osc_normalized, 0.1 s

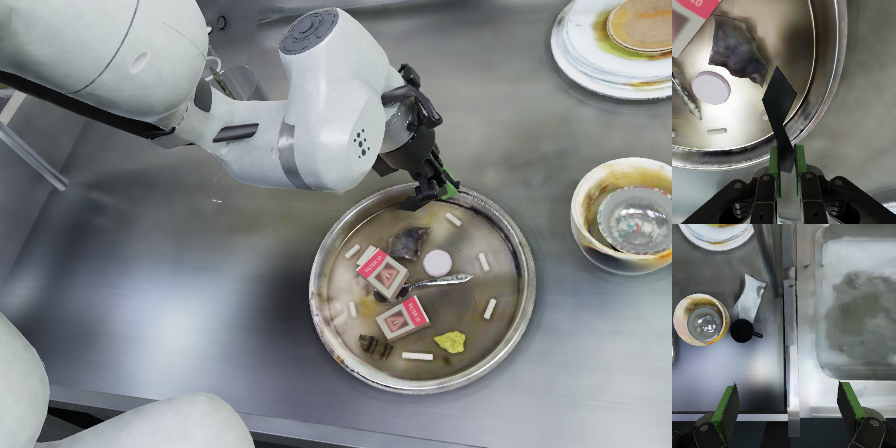R 346 -353 384, 44 1 -90, 3 -100 0, 88. L 500 138 73, 16 -24 -96, 97 24 10, 16. Camera 4 1 721, 51 35 -78, 20 -94 -28

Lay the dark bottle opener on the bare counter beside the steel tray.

[0.000, 0.000, 0.000, 0.000, 0.000, 0.000, -1.00, 0.093, 0.017, 0.012, 0.043, 0.013, 0.010, 1.00]
